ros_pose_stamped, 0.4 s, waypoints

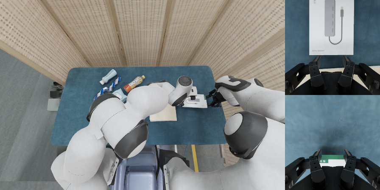R 507 -483 60, -1 23 -97, -100 -7 0, 55. L 491 -264 56, 1 -25 -97, -100 -7 1, 55. Camera 199 10 870, 34 5 -94, 12 -99 0
right_pose: {position: {x: 0.5072, y: -0.4829, z: 0.0602}, orientation: {x: -0.728, y: 0.676, z: 0.083, w: 0.080}}
right_gripper: {position: 0.0549}
left_pose: {position: {x: 0.4913, y: -0.2643, z: 0.0558}, orientation: {x: 0.727, y: -0.675, z: 0.091, w: 0.090}}
left_gripper: {position: 0.0554}

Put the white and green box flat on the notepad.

right_pose: {position: {x: 0.4960, y: -0.4166, z: 0.0614}, orientation: {x: -0.730, y: 0.673, z: 0.090, w: 0.084}}
left_pose: {position: {x: 0.4789, y: -0.2138, z: 0.0605}, orientation: {x: 0.729, y: -0.671, z: 0.098, w: 0.095}}
